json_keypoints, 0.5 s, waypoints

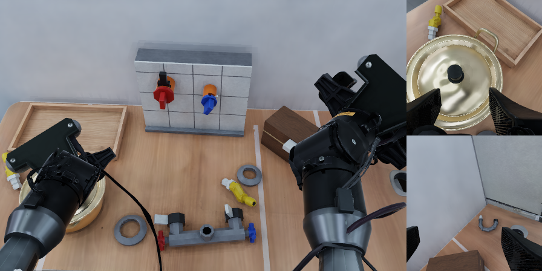R 275 -280 302, 75 -54 -38, -65 -69 -32, 92. L 214 225 137, 48 35 -81, 70 -71 11, 55. Camera -133 -41 702, 64 4 -77, 6 -100 0
{"right": {"points": [184.7, -215.7, 347.6, 311.5, -241.4, 319.4, 238.7, -318.6, 284.2]}, "left": {"points": [156.3, 182.7, 233.9, 240.1, 197.9, 141.3, 187.6, 251.4, 133.2]}}

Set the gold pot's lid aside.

{"right": {"points": [203.6, -227.2, 357.7, 327.5, -266.2, 331.8, 247.6, -335.7, 295.9]}, "left": {"points": [203.0, 197.0, 232.7, 259.3, 240.8, 131.3, 203.2, 268.1, 131.0]}}
